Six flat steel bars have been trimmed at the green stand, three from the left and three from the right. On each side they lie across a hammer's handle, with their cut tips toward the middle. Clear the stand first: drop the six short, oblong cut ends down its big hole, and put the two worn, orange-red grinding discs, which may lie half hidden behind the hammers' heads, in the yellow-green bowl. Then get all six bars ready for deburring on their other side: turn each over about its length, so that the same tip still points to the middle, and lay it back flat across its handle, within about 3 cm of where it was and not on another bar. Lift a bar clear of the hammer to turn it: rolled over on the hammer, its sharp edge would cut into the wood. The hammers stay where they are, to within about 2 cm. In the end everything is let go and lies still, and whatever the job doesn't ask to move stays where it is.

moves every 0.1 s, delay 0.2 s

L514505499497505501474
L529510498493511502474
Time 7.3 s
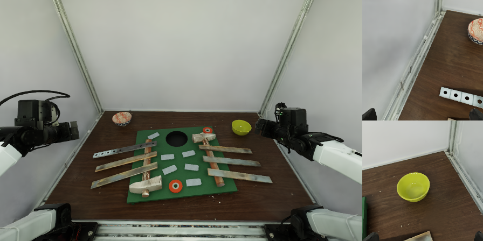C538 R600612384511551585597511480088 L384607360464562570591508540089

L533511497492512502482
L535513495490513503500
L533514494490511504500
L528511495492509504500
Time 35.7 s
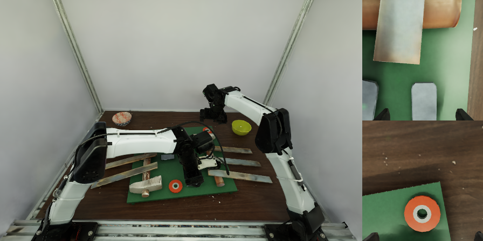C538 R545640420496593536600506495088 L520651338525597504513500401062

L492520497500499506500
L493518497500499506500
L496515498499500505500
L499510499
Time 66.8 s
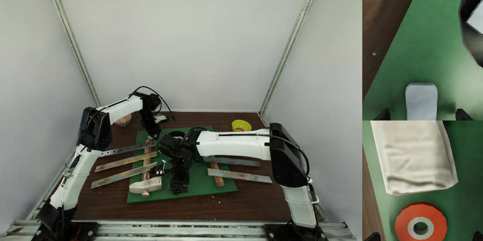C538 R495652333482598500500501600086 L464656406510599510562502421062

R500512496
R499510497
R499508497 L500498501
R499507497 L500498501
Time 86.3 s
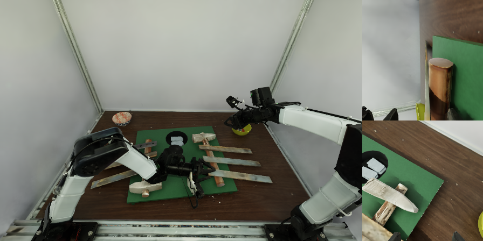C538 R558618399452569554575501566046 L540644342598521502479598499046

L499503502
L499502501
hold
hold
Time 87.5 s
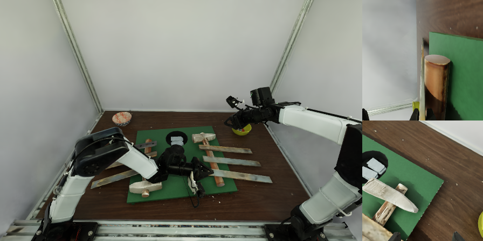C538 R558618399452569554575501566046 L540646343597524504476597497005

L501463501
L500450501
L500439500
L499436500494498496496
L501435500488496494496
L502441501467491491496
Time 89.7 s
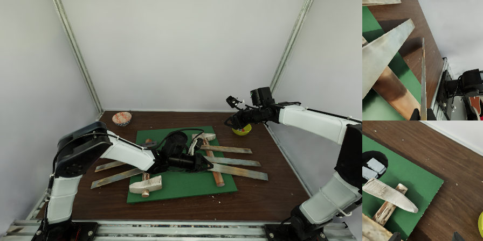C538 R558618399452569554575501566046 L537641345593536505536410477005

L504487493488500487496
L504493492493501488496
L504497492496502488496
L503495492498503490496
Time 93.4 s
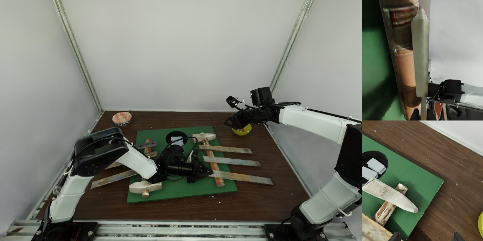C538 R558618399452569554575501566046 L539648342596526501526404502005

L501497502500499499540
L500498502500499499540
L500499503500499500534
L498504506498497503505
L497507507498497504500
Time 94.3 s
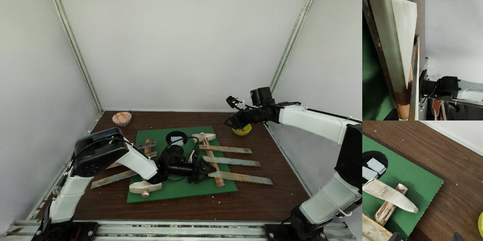C538 R558618399452569554575501566046 L539647341597524499524403501046

L484486503
L475480503
L469481501
L473496514500498501500
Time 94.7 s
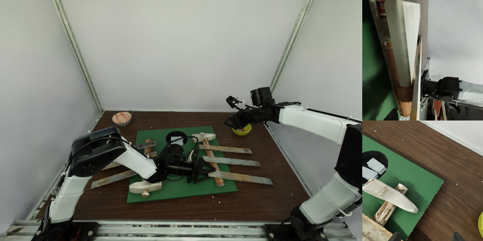C538 R558618399452569554575501566046 L537643342597525501525403502046

L480506527500497501500
L488508528
L491512530500498501500
L496514527501499501500
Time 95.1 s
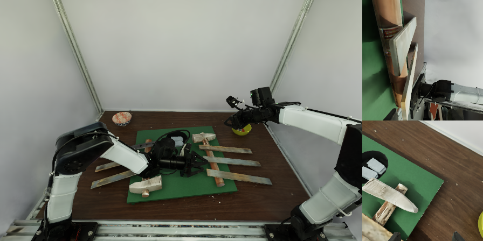C538 R558618399452569554575501566046 L529641350596525507525403504046

L498517526500499502500
L498522517
L502524509499501503500
L507522502499502503500
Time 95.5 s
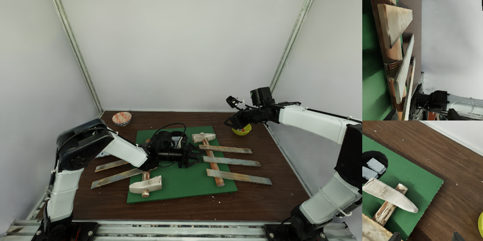C538 R558618399452569554575501566046 L528640359596524511524403504046

L513521499499503502500
L515520498499503502500
L514520497499503502500
L513521494499503503500
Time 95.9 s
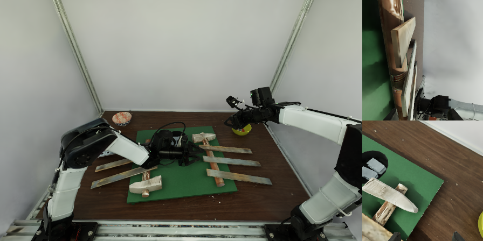C538 R558618399452569554575501566046 L529641362596524512523403504046

L512522494499503503500
L511521495499502503500
L512522495499502503500
L512523494499502503500
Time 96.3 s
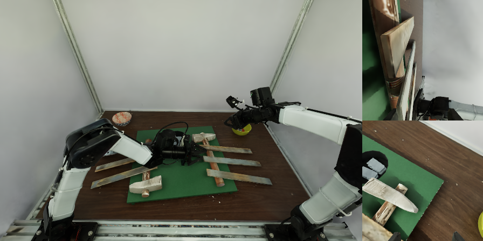C538 R558618399452569554575501566046 L532641362597524511523403504046

L511522494499502503500
L508522493498502503500
L506522494498502503500
L505522494498501503500
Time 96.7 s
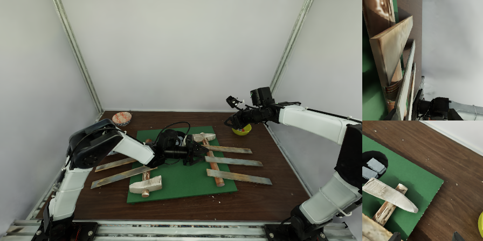C538 R558618399452569554575501566046 L534641362597523510523403503046

L505522494498501503500
L505522494498501503500
L504520494498501503500
L502514495
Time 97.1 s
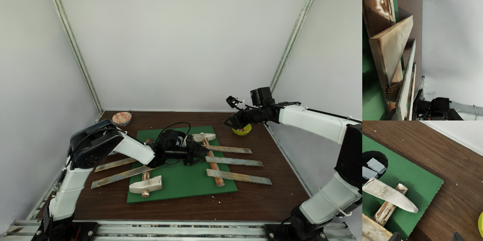C538 R558618399452569554575501566046 L535643361597524510524403504046

L500504500
L499500502
L499500502
L499500502
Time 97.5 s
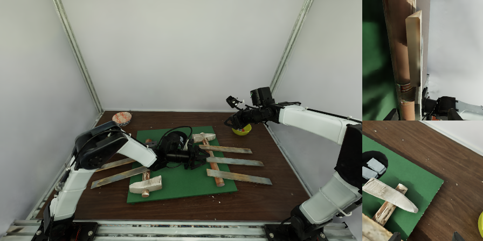C538 R558618399452569554575501566046 L535647359596526509526404505046

L499500502
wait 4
L502502501501500499492
L506504501501500498492
L508504501501500498486
L510501502501500498491
L509495501501500498464
L507491500501501498470
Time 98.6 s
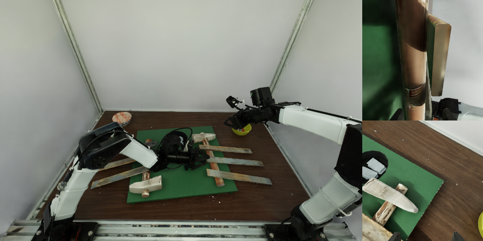C538 R558618399452569554575501566046 L536650360596527509526404505031

L505493498500501498484
L503498497
L503498497
L503498497
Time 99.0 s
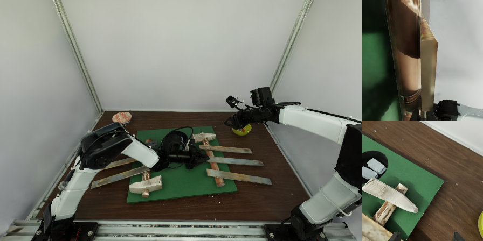C538 R558618399452569554575501566046 L537649361596525510525403504005

L499488496
L494479496500501501496
L490472496
L485467496
L486476496
L489486497
L493489497502501498496
L493494498502501498496
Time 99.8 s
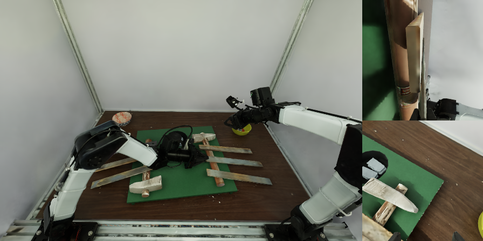C538 R558618399452569554575501566046 L536647360595528509528404506005

L494497498502501498496
L494500498502501498496
L494500498502501498496
L494500498502501498532
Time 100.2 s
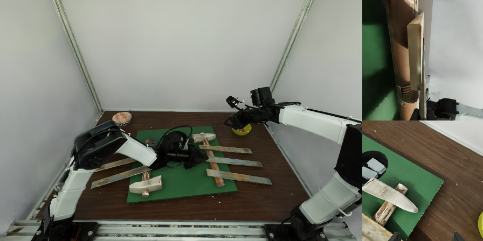C538 R558618399452569554575501566046 L535647360595528509528404506005

L494499498502501498532
L494499498502501498527
L494501498
L493504497
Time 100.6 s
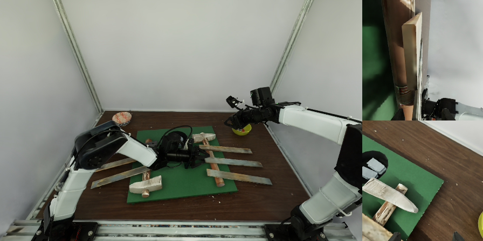C538 R558618399452569554575501566046 L536646360596526510526403505036

L494505498
L495503499
L500500500
L505500500
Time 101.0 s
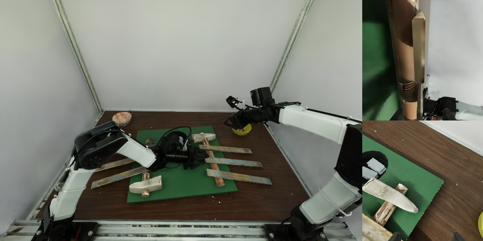C538 R558618399452569554575501566046 L534647360596526509526404505036

L506500500
L508500501
L509501502
L509501502
L509499503
L509496503
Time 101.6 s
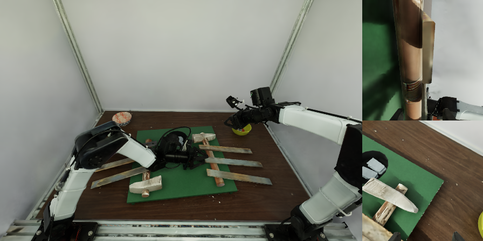C538 R558618399452569554575501566046 L534649360596527509527404505036

L509495503
L508495503
L508496502
L506497501
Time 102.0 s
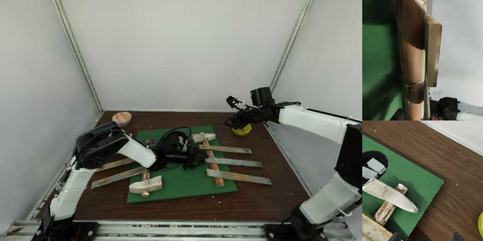C538 R558618399452569554575501566046 L535648360596527509526404505036

L504500500
L502502499
L501503499
L500503499
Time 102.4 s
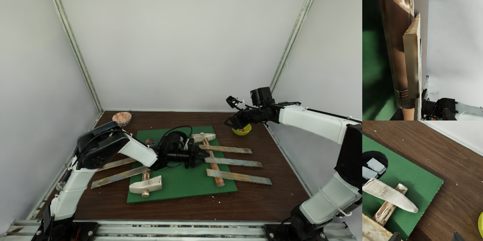C538 R558618399452569554575501566046 L536647361596525509525403504036

L500502500
hold
hold
hold
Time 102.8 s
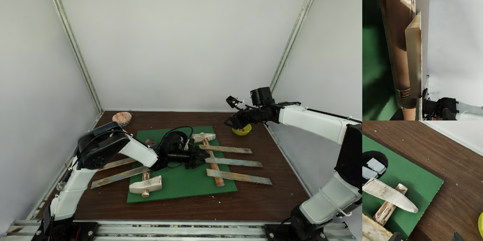C538 R558618399452569554575501566046 L536647360596526509525403504036

hold
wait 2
L503500499500500500494
L507501497500500500494
L506502498500500500466
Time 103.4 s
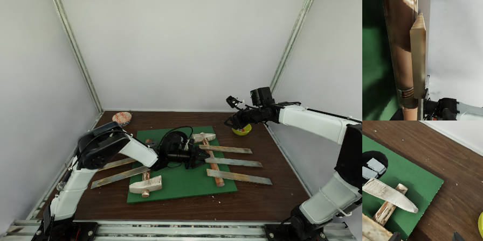C538 R558618399452569554575501566046 L536648360596526509526403504036

L504502498500500500469
L500501500499500500483
L500497501
L500497501
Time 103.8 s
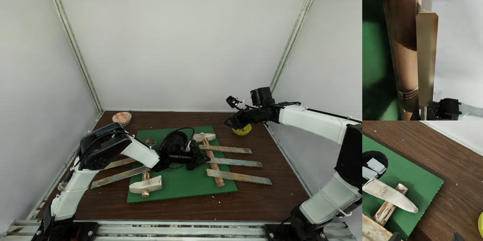C538 R558618399452569554575501566046 L538649359596527508527404504005

L500497501
L500481501
L500465501
L499452501
L498441500
L498437500509502499496
L499435501518504497496
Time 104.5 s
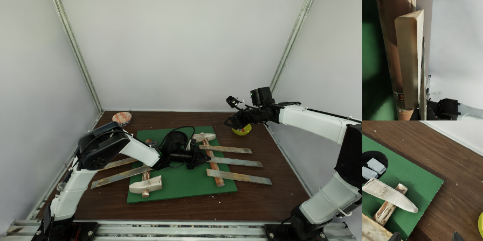C538 R558618399452569554575501566046 L538647360595529508529404506005

L501441502541510497496
L501446501561515497496
L502448502577520497496
L502451502585522498496
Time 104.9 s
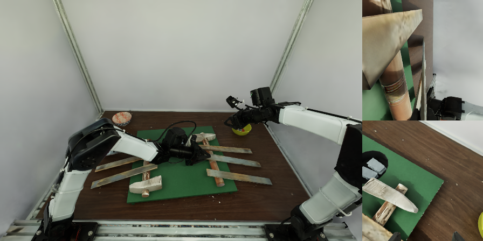C538 R558618399452569554575501566046 L537642360593535508536408486005

L502452502589523499496
L502453502591523499496
L501454502592524499496
L501455503592524499496
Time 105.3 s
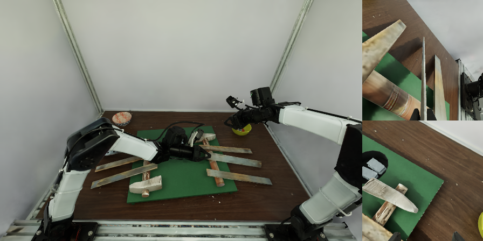C538 R558618399452569554575501566046 L537641360593535509530436429005

L501456504592523499496
L501456504592523499496
L501456505593522499496
L500456506593522499496
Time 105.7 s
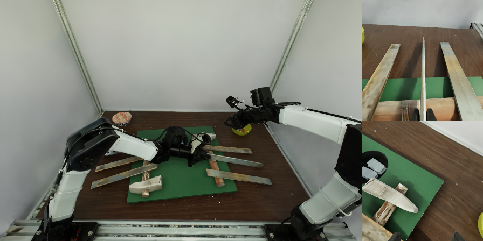C538 R558618399452569554575501566046 L538639360594533508503516401005

L500456507593522499496
L500456507592522498496
L498467509574516496496
L495479511555510494496
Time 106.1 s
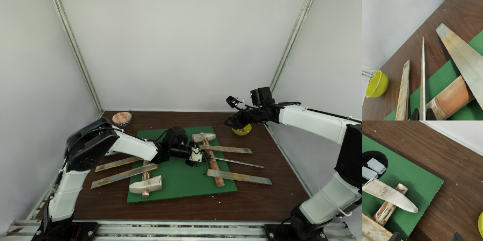C538 R558618399452569554575501566046 L538639359594533507477579444005

L494487512538505493496
L493494510528503492496
L494497511522502492496
L494495511516501492496
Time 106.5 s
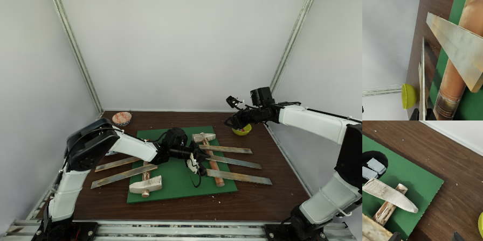C538 R558618399452569554575501566046 L538640358595531509471594483005

L495496510511500493496
L495497509507499493496
L495498508505498494496
L495500507504498494496
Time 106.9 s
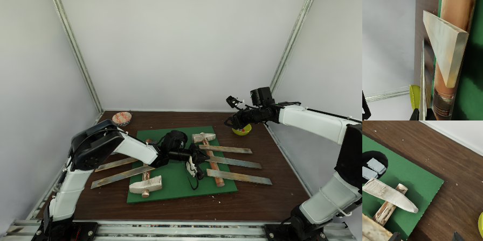C538 R558618399452569554575501566046 L538643359595528509472596493005

L494500506503498495496
L494502506503498496496
L494503505502498496496
L494503505502498497496
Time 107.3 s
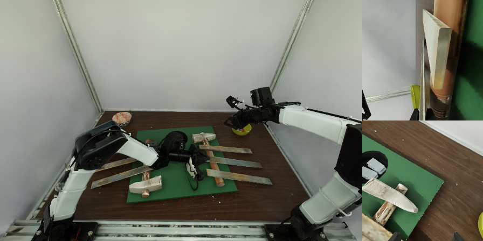C538 R558618399452569554575501566046 L538644359596526510474597495005

L493501505501498497496
L493500505501498497496
L493499504
L493499504
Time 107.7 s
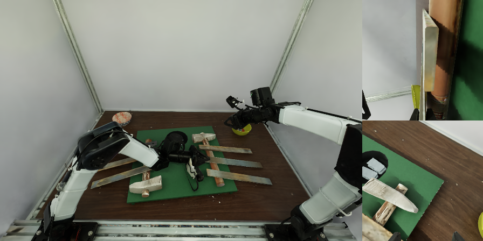C538 R558618399452569554575501566046 L538645360596525510476597496005

L493499504
L494498504
L496497505
L497497505
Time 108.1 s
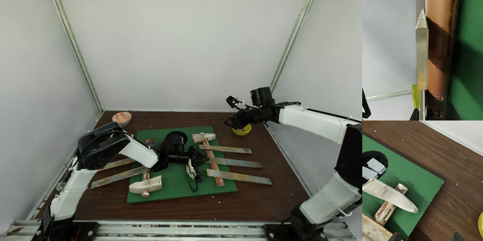C538 R558618399452569554575501566046 L537646359597524511477597497005

L497497504
L498497504
L498497503
L499498502
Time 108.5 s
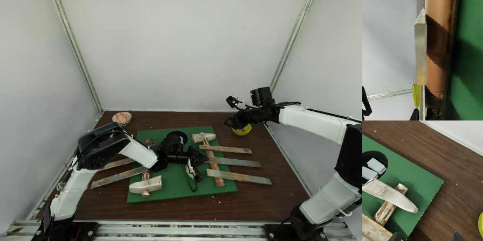C538 R558618399452569554575501566046 L537645360597523511477597496005

L500498501
L501498500
L501498500
L501498500
hold
L501498500
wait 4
L500498500500500500540
L500499500500500500540
L500499500500501501534
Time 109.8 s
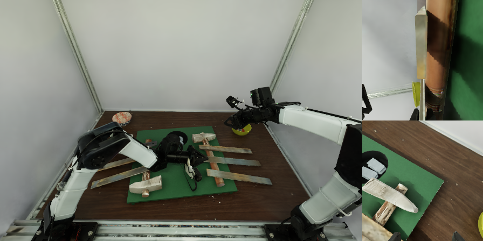C538 R558618399452569554575501566046 L536645361597522512478597496012

L502501495499502501505
L503501493499503502500
L503502494499502502500
L501502496
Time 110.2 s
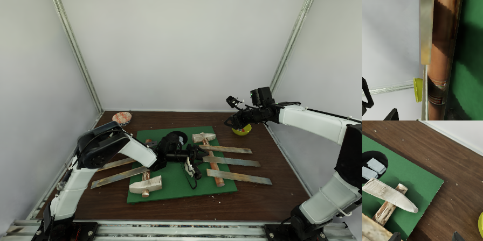C538 R558618399452569554575501566046 L535645363597522514479598496046

L501500497
L494491496
L487482496
L479477495
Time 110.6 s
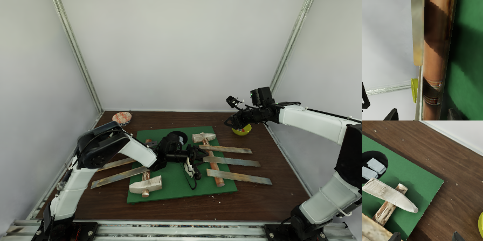C538 R558618399452569554575501566046 L535646362596524514477597495046

L471481494
L474499508
L480512524500501501500
L488512526
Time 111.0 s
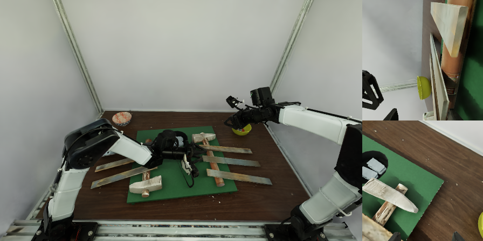C538 R558618399452569554575501566046 L530638361596523514477597495046

L492517530501501501500
L496526527499501502500
L496532525498502503500
L501533514497502504500
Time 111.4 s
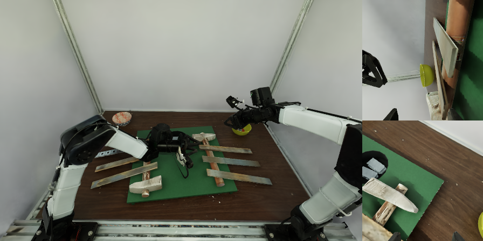C538 R558618399452569554575501566046 L526636373596520518480598497046

L504528507498502504500
L511523501498502503500
L515522499498503502500
L513523498498502503500
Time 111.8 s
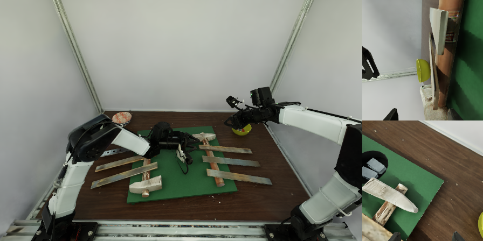C538 R558618399452569554575501566046 L526639378596521518479598497046

L512525496497502503500
L511525496497502504500
L512523498497501503500
L512524498497501503500
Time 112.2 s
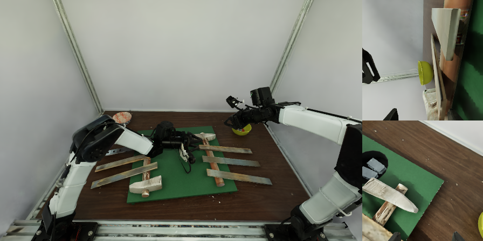C538 R558618399452569554575501566046 L530639378596520517480598498046

L511523498497500503500
L511522498497500503500
L509521499497500503500
L506521499497500503500
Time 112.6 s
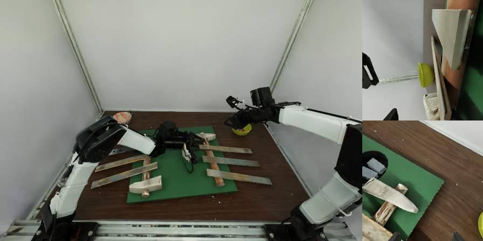C538 R558618399452569554575501566046 L532639378596520516480598498046

L505520498498500502500
L504520498498500502500
L504520498498500502500
L503520498498500502500
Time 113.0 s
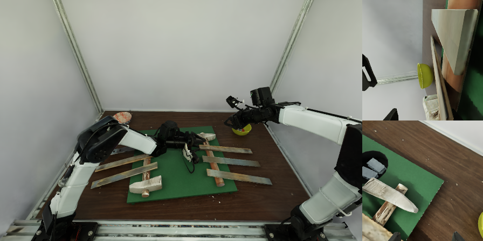C538 R558618399452569554575501566046 L533640379596521516479598497046

L503518498
L501512499
L500503500
L500497501
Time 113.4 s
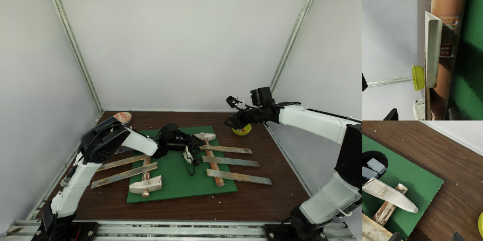C538 R558618399452569554575501566046 L534645378596524516477597495046

L500495501
L500496501
L500497501
L500497501
